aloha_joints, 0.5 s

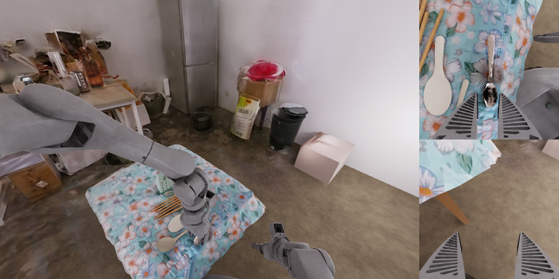R joints -67 0 1 -101 1 -54 -1, 438 -235 -124, 51 -1 -86, -2 -100 0, 119. L joints -43 27 130 -106 -137 30 44, 388 76 35, 9 0 -100, -57 -82 -5, 44. Base. Camera 40 27 721, 84 0 -54, 0 -100 0
[-0.757, 0.465, 2.274, -1.847, -2.396, 0.529, 0.767, 0.37, -1.162, 0.006, 0.012, -1.764, 0.012, -0.939, -0.014, 0.99, 0.000, 0.000, 0.000]

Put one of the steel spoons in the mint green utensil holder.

[-0.768, 0.447, 2.289, -1.840, -2.401, 0.514, 0.753, 0.37, -1.162, 0.006, 0.012, -1.764, 0.012, -0.939, -0.014, 0.99, 0.000, 0.000, 0.000]
